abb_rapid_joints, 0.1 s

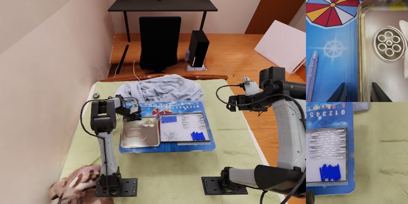R joints -14 76 97 -83 -6 -10, 273 -325 312, 48 -2 -88, -4 -100 0, 98. L joints 4 132 89 -48 50 92, 422 176 15, 4 -77 -64, -100 -5 0, 26. Camera -108 77 804, 65 0 -76, -2 -100 -2
T_ROB_R: MoveAbsJ [-13.6,76.0,97.3,-83.1,-5.5,-10.3], vmax, fine, tool0;
T_ROB_R: g_MoveTo 98.2;
T_ROB_L: MoveAbsJ [4.3,132.1,89.2,-48.4,50.1,91.8], vmax, fine, tool0;
T_ROB_L: g_MoveTo 25.9;

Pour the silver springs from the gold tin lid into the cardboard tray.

T_ROB_L: MoveAbsJ [4.3,132.3,89.6,-49.5,50.1,92.0], vmax, fine, tool0;
T_ROB_L: g_MoveTo 26.4;
